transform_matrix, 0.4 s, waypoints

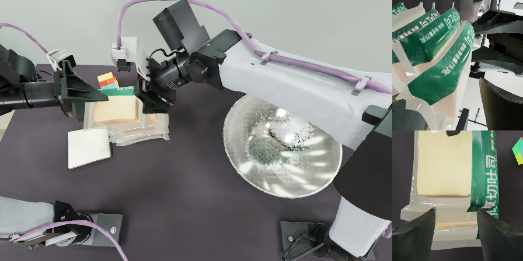R 298 146 160, -13 85 -51, 99 14 -1, 51. L 288 245 167, 32 -90 -31, 5 -31 95, 60. Camera 55 0 561, 39 4 -92, 4 -100 -2
right matrix: -0.061 0.990 -0.130 0.298 0.505 0.142 0.851 0.146 0.861 -0.014 -0.509 0.160; gripper: 0.051
left matrix: 0.947 0.046 0.319 0.288 0.317 -0.313 -0.895 0.245 0.058 0.949 -0.311 0.167; gripper: 0.060

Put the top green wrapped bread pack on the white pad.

right matrix: -0.058 0.990 -0.127 0.298 0.509 0.138 0.850 0.146 0.859 -0.015 -0.512 0.159; gripper: 0.050
left matrix: 0.946 0.045 0.320 0.288 0.317 -0.311 -0.896 0.245 0.059 0.949 -0.309 0.167; gripper: 0.057
